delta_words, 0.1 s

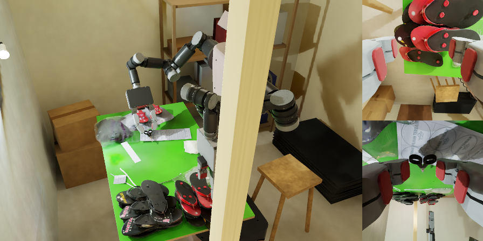R -191 1071 1458, 27 70 -66, 93 -2 36, 49. L 115 953 908, 4 100 1, -35 0 94, 106. Camera 1120, 0 56 83, 100 0 0

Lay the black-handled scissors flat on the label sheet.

R left 15 up 1 away 16 tipaway 1 cw 3 close 1 L right 0 tipaway 0 open 1
